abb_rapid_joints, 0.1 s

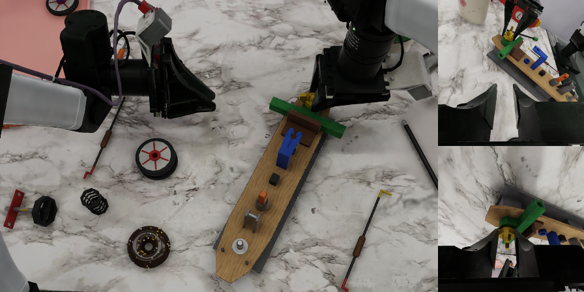R joints 24 117 95 -68 0 111, 362 -119 86, 0 1 -100, -100 -2 0, 26. L joints -14 116 52 45 73 -8, 357 63 99, 8 -99 -10, -88 -12 45, 25. Camera 1 -1 697, 41 6 -91, 4 -100 -5
T_ROB_R: MoveAbsJ [24.0,117.3,95.3,-67.6,-0.3,111.3], vmax, fine, tool0;
T_ROB_R: g_MoveTo 25.7;
T_ROB_L: MoveAbsJ [-13.5,116.5,52.1,44.8,72.8,-8.1], vmax, fine, tool0;
T_ROB_L: g_MoveTo 25.5;

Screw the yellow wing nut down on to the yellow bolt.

T_ROB_R: MoveAbsJ [24.4,117.4,95.0,-67.3,0.1,111.5], vmax, fine, tool0;
T_ROB_R: g_MoveTo 12.6;
T_ROB_L: g_MoveTo 24.6;
